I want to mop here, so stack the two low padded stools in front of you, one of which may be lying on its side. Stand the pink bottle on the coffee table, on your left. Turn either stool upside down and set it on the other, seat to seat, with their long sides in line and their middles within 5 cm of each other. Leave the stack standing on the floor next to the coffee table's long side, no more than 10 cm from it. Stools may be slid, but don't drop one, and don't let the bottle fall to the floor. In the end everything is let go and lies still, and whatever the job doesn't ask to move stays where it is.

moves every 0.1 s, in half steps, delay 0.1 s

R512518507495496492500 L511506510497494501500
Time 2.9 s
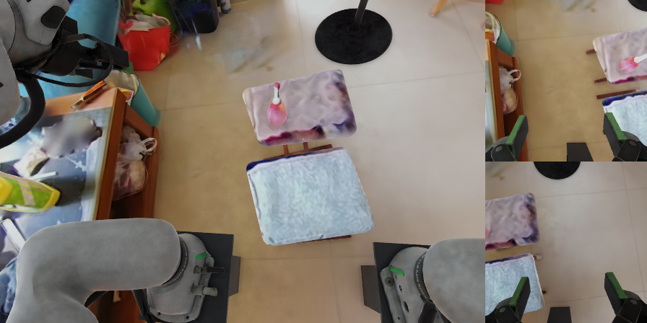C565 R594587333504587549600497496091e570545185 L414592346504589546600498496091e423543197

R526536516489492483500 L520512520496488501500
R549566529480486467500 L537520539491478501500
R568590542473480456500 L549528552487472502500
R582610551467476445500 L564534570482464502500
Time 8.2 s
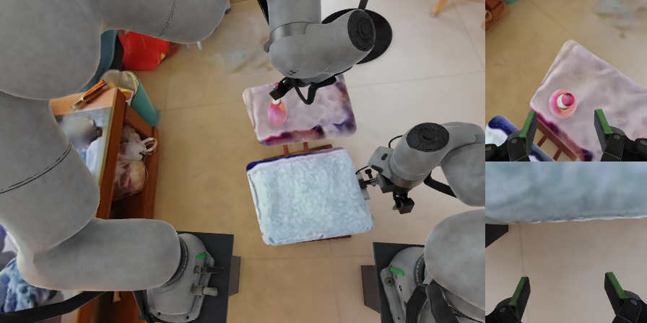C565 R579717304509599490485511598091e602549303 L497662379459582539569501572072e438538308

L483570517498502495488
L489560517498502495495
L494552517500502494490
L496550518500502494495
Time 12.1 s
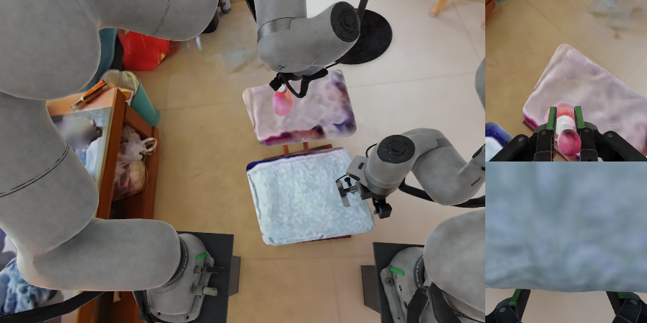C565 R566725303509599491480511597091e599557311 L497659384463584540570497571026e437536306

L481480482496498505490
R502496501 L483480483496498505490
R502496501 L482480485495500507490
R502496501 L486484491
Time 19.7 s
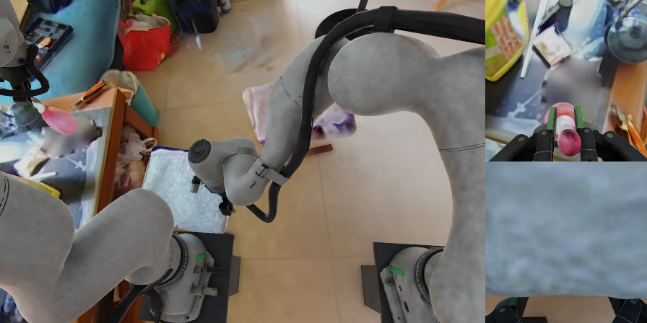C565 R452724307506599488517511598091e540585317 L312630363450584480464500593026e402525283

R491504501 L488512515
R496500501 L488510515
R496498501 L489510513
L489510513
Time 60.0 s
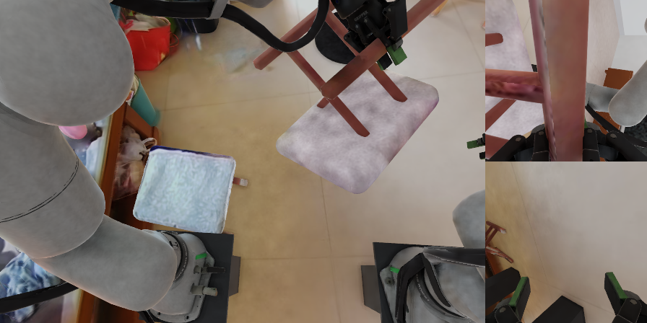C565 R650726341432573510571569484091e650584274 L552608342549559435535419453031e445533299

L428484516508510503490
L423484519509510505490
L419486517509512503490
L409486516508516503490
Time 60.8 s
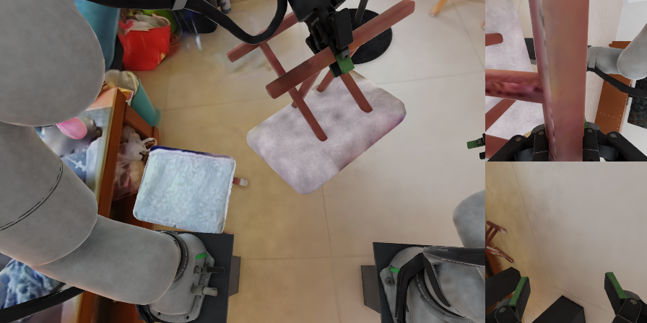C565 R650725341432573510571569484091e650584274 L528607340537559428526419447031e439530296

L424486517507512505490
L421486518509512505490
L415488516509514505490
L406486513509516503490
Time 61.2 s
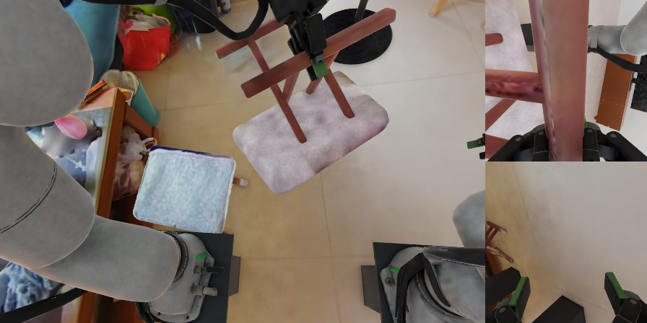C565 R650725341432573510571569484091e650584274 L516607339531559425521419445031e437529295

L424486515508512503490
L418486515507512505490
L414488513507514505490
L402488513507518505490
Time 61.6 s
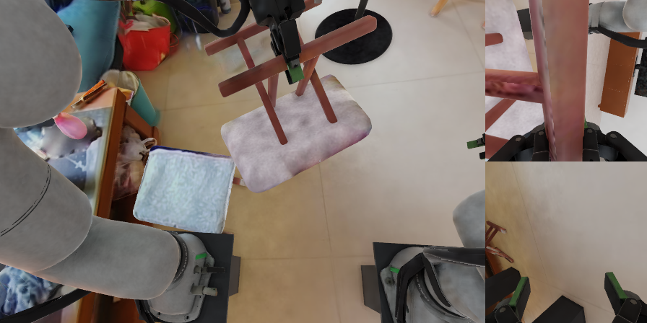C565 R650725341432573510571569484091e650584274 L505607338524559423516419443031e435528293

L420488516507514505490
L416488514509514505490
L412488513509516503490
L400488511509518503490
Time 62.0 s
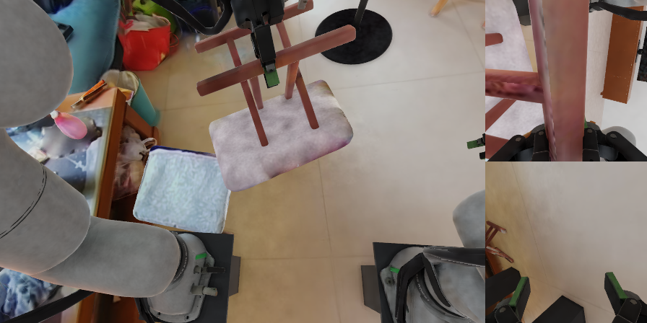C565 R650725341432573510571569484091e650584274 L493607337518559421510419442031e433527292

L417486512507514505490
L413488511507514505490
L407490509507518505490
L397492507509520505490
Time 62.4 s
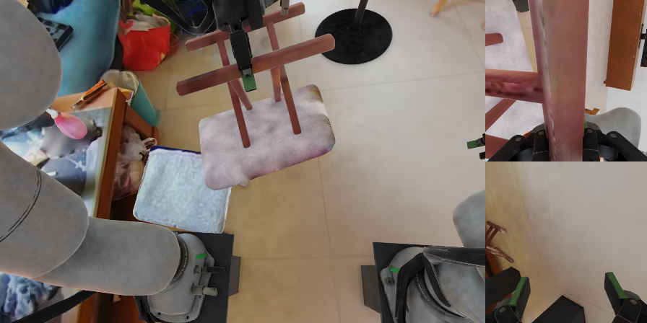C565 R650725341432573510571569484091e650584274 L480607336510559420504419441031e431526290

L416490510509516505490
L412490508509516505490
L406490506507516505490
L397492503507518505490
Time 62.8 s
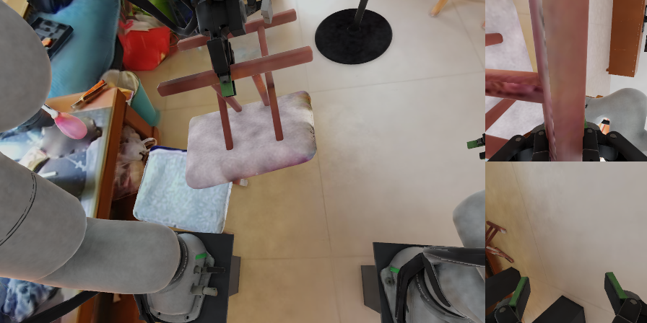C565 R650725341432573510571569484091e650584274 L470608334505559420499420441031e430525288

L389494502507516505490
L385494501508516507490
L396494500508514507490
L394494498508514507490
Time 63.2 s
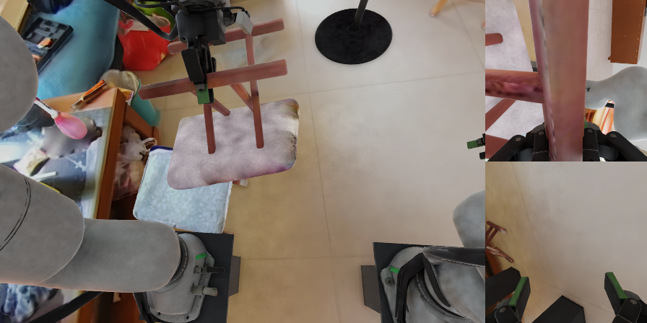C565 R650725341432573510571569484091e650584274 L456610332499559419495419441031e428523285

L394496498509514505490
L400496500509512505490
L397498501509514505490
L393502502511514506490
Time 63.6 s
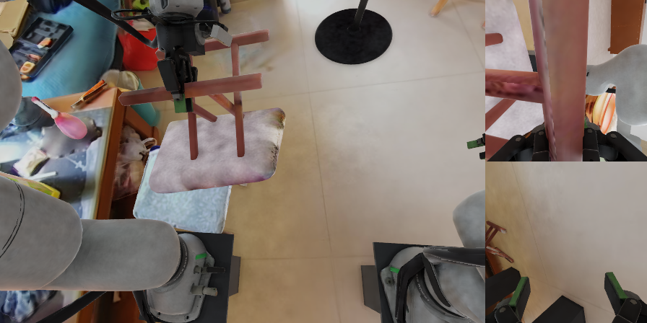C565 R650725341432573510571569484091e650584274 L444611329496558419492419442031e426522282

L399504504511514506490
L394506504511514506490
L392504503511516506490
L397502503511516506490
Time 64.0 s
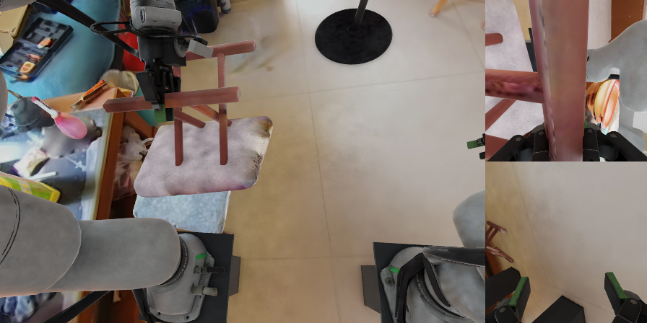C565 R650725341432573510571569484091e650584274 L432614326493559419489419442031e425521278

L397500503511516506490
L401498504511516506490
L406496508510516508490
L417494512510516508490
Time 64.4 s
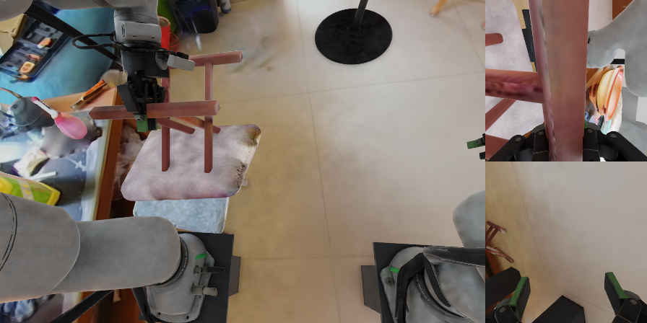C565 R650725341432573510571569484091e650584274 L420617323490559420486419442031e424520276

L427492514510514508490
L434488517510514508490
L442486519510514508490
L445484523508514507490
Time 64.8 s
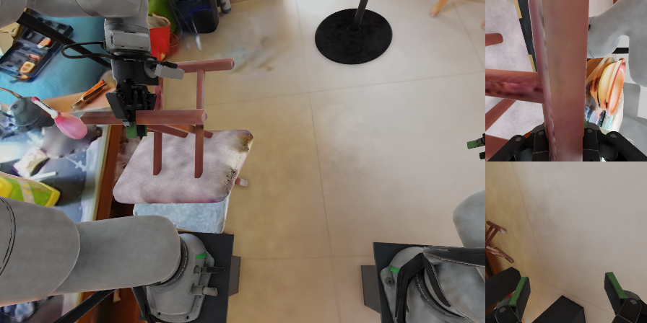C565 R650725341432573510571569484091e650584274 L414619321488559420485420443031e423520274

L447482523508512507490
L447482523508512507490
L447484523510512508490
L447482523510512508490
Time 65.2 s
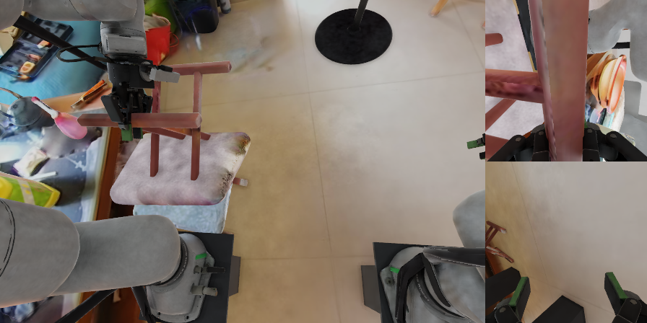C565 R650725341432573510571569484091e650584274 L412620320488559420484420443031e423520274

L452480525510512508490
L458478527510512508490
L463478527507512509490
L464478528507512509490
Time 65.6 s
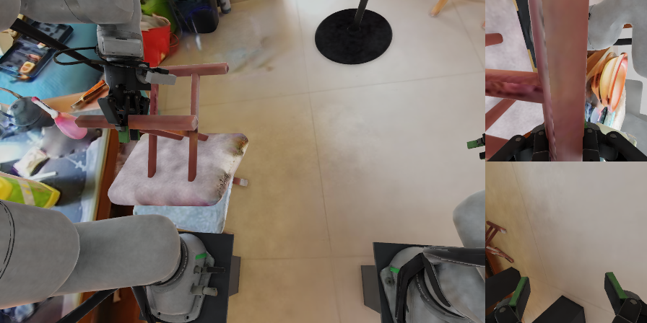C565 R650725341432573510571569484091e650584274 L410620320487560421483420442031e423520273

L464478529507510509490
L466478530507510509490
L466478530507510509490
L466478530507510509490
L466478530507510509490
L466478530507510509490
L470478530508510507490
L480480527506508506490
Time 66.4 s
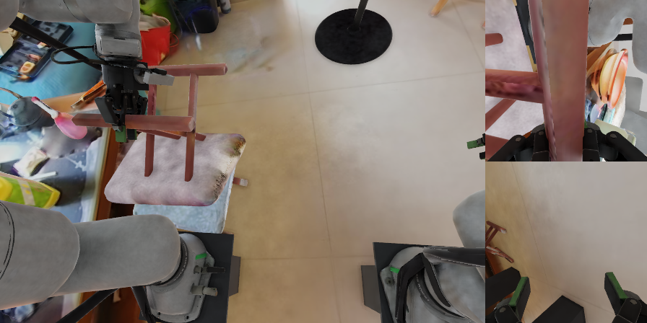C565 R650725341432573510571569484091e650584274 L407619321484560422484420442031e423519273

L491486518505504504490
L498492512
L499496508
L499498508
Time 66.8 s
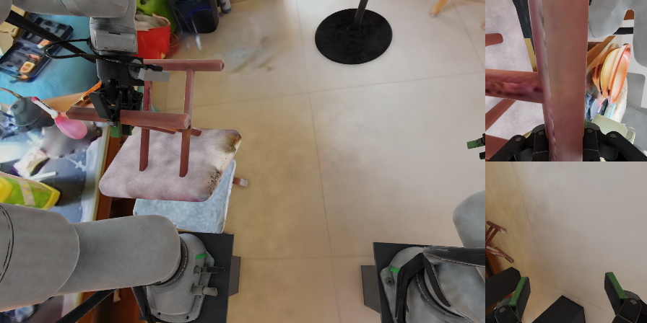C565 R650725341432573510571569484091e650584274 L406617323482562423484421440031e423519272

L499498508
L499498508
L499498508
L497498508
L497498508
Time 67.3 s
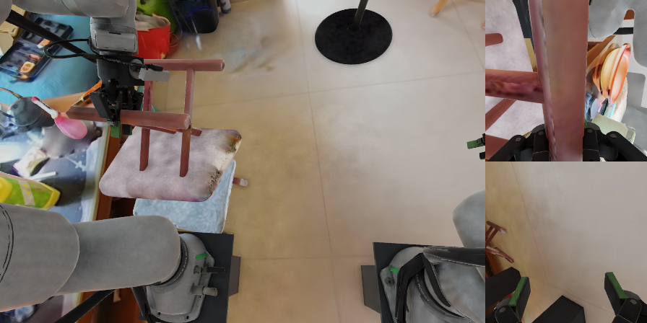C565 R650725341432573510571569484091e650584274 L406617323482562424484421440031e423519272

L498498506
L498500506
L499500504
L499500504
L499500504
L499500504
L499500504
L499500504
L499500504
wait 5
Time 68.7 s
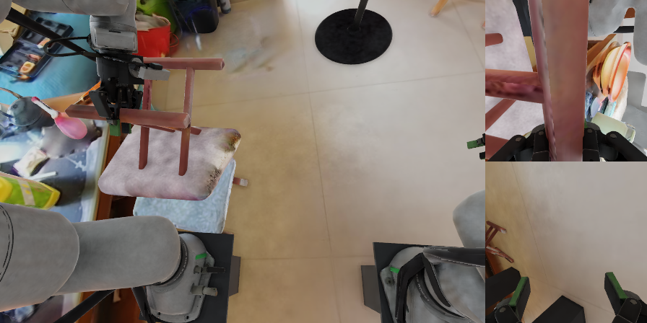C565 R650725341432573510571569484091e650584274 L405617324481562424484422440031e423519272

hold
hold
hold
hold
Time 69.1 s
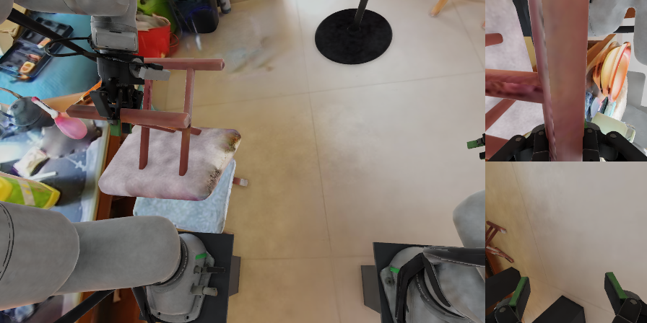C565 R650725341432573510571569484091e650584274 L405617324481562424484421440031e423520273

hold
L499514496
L498532493
L497548490
L497562486
L497564486
L499558485
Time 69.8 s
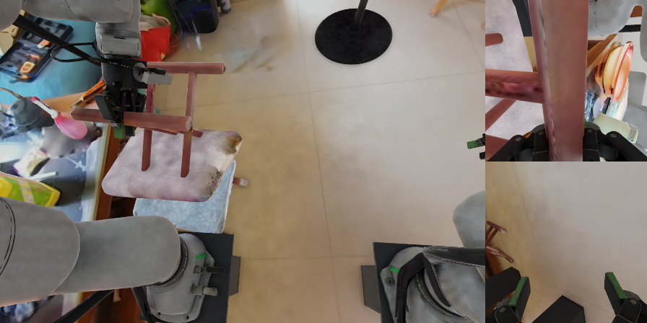C565 R650725341432573510571569484091e650584274 L405623324481561423483421441031e422520275

L499548485
L501540485
L499536480504500501490
L498534476506498500490
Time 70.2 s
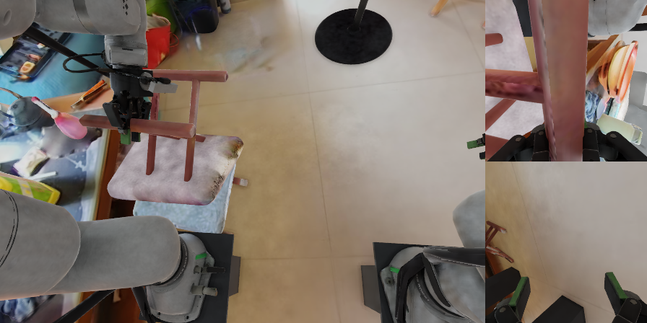C565 R650725341432573510571569484091e650584274 L405629323481561423483421441031e422521278

L495534460513498500490
L493534444518498498490
L489534430522498497490
L489534419527498495490
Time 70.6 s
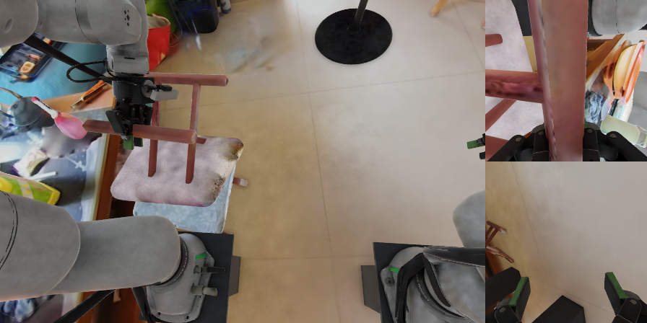C565 R650725341432573510571569484091e650584274 L404633321481565426482424438031e422520274

L489536413528498493490
L488538410530500494490
L487540408531500492490
L487544408531500492490
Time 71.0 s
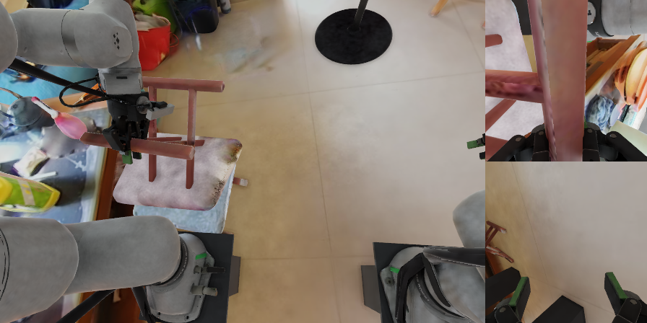C565 R650725341432573510571569484091e650584274 L402638312483573433481431430031e423518261

L490542416531498492490
L492540423528498493490
L495538437525498494490
L498534448524500494490
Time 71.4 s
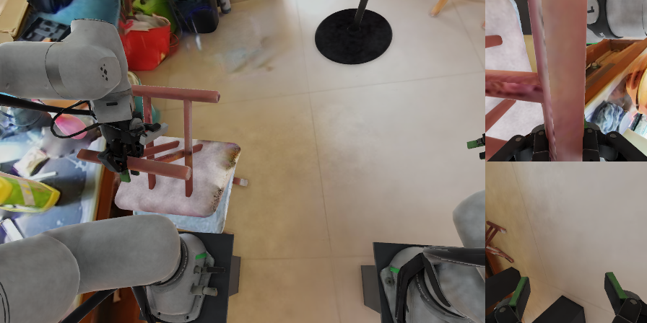C565 R650725341432573510571569484091e650584274 L400642303485579440480438424031e423518247

L498534459524500494490
L498532463524500494490
L501526475519500494490
L502520484517498495490
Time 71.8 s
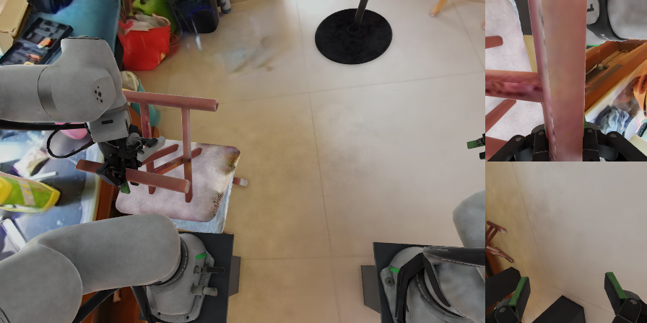C565 R650725341432573510571569484091e650584274 L399645298486582445479443421031e424520239

L505516491514498497490
L503516497514498497490
L504514499512498496540
L504514501511498498540
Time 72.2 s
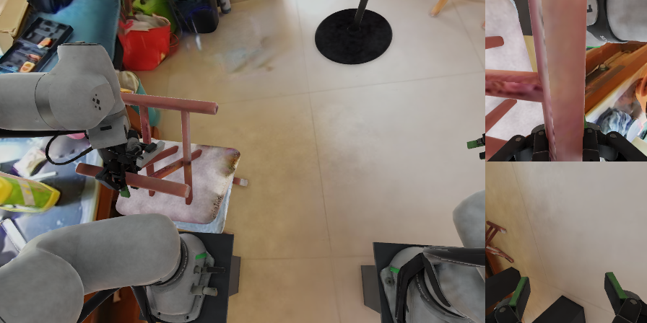C565 R650725341432573510571569484091e650584274 L399645296486583446479444420031e424521235

L504514501511498498540
L504518495510498497540
L506524489506498496540
L505528485503498497534
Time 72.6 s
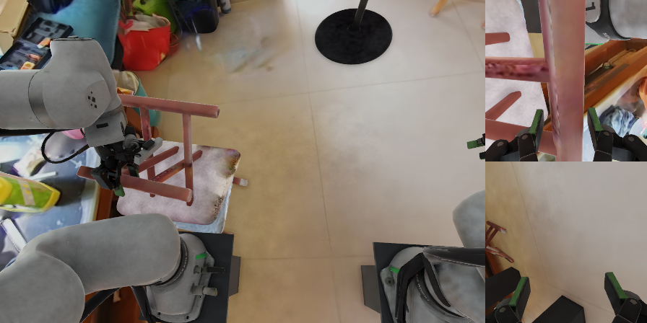C565 R650725341432573510571569484091e650584274 L398643299485585450478447418066e425521233

L506532483501498496524
L507532481501498496515
L507532481501498496506
L507532481
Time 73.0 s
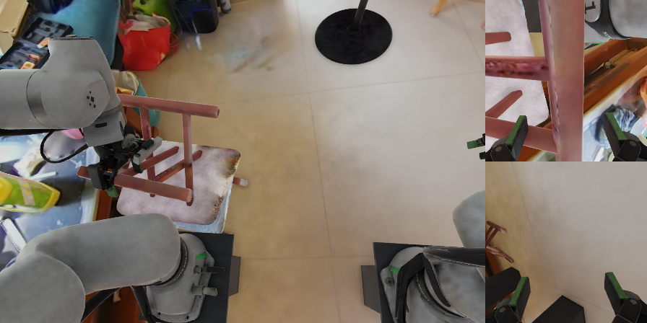C565 R650725341432573510571569484091e650584274 L398643299485585450478448418091e425521232

L507532481
L507532481
L506532483
L507526492
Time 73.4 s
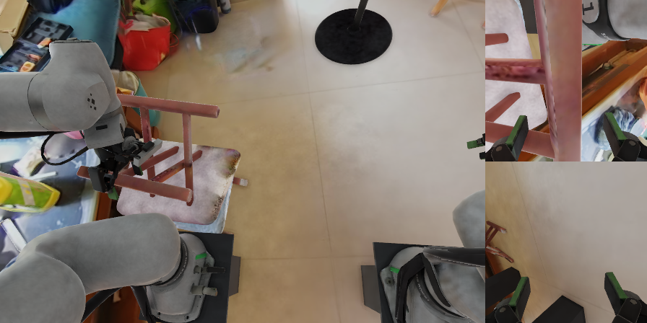C565 R650725341432573510571569484091e650584274 L398644297486585449478447418091e425521232

L505518498
L506510502
L508492513
L510474525
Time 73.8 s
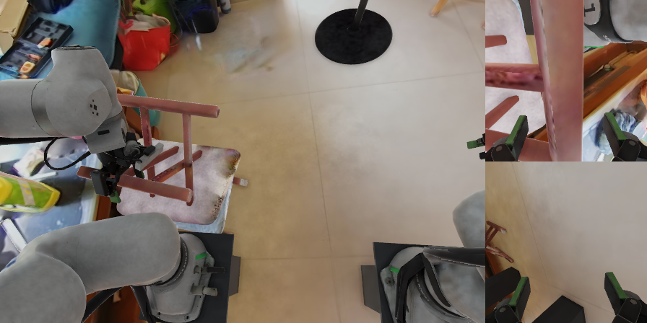C565 R650725341432573510571569484091e650584274 L398646296486585449478447418091e425521232

L513450539
L519428547
L525412554
L530408558
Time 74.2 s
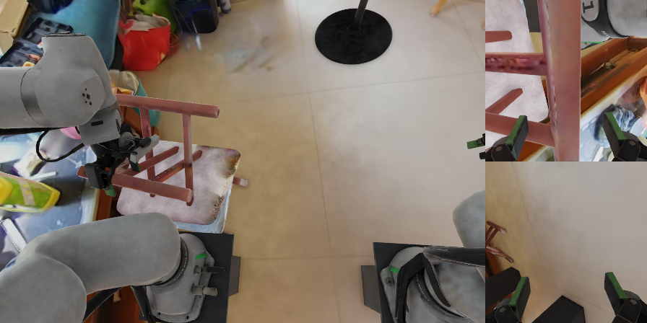C565 R650725341432573510571569484091e650584274 L398638301486586451479449417091e425522231

L533398561
L536392566
L536388566
L535388568
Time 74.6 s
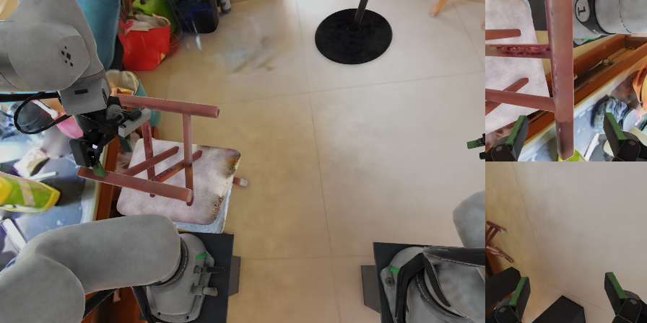C565 R650725341432573510571569484091e650584274 L400622309485586452479450416091e425522231

L533406561495498496500
L531424556493498495500
L527456542493498495500
L525480530493500495500
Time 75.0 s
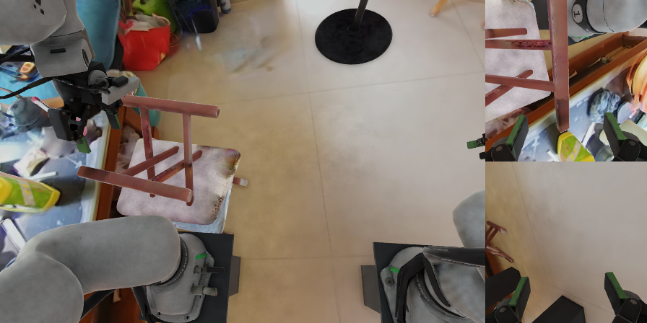C565 R650725341432573510571569484091e650584274 L402609315485587453479450416091e425521232

L524496522493500495500
L522502516493500495500
L522502515495498496500
L523502513495498496500
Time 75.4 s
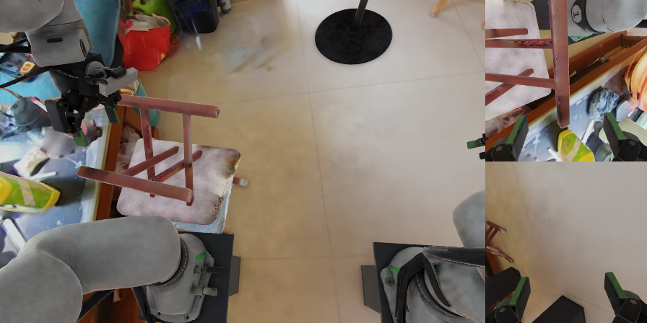C565 R650725341432573510571569484091e650584274 L402608316485586452479450416091e425521234

L523502513495498496500
L521502512495498496500
L521502514
L521502514
L521502514
L521502514
L521502514
L519502513
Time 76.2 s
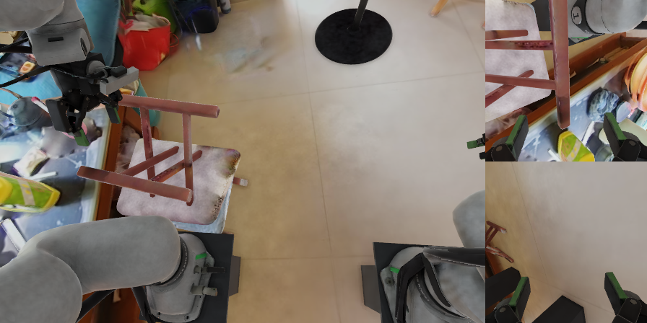C565 R650725341432573510571569484091e650584274 L403608317487586451479449417091e425520236

L514500509
L507500505
L504500501
hold
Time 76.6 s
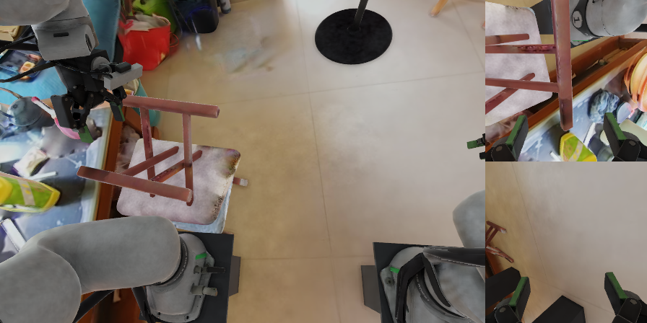C565 R650725341432573510571569484091e650584274 L404608318487585450478448418091e424520238

hold
hold
hold
hold
hold
